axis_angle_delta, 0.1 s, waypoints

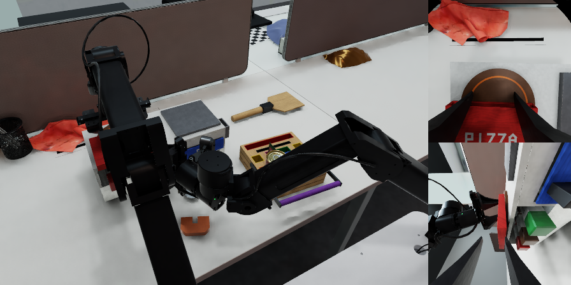R 414 225 150, 94 35 2, 1 3 -100, 38. L 559 285 142, 39 0 -92, -1 -100 -1, 69. Camera -113 349 631, 68 -35 -65, -45 -89 0

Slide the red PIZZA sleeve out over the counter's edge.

right position: 1.2 0.4 -1.1; rotation: -0.80 0.54 -0.26 1.3; gripper: 3.8
left position: -0.3 0.1 0.6; rotation: -0.22 -0.94 0.27 0.9; gripper: 7.0
